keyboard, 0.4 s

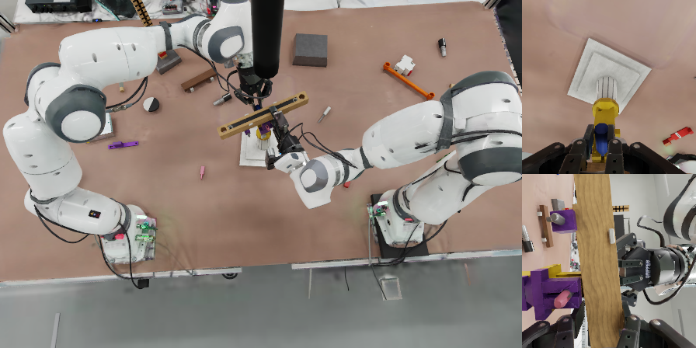R 38 886 485, -40 0 92, 0 -100 0, 45. L -15 912 527, 15 92 -36, 91 1 40, 16. Camera 1164, 0 96 29, 100 0 0

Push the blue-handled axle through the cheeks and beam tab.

R> a1 f1 w1 z26 L> a1 x16
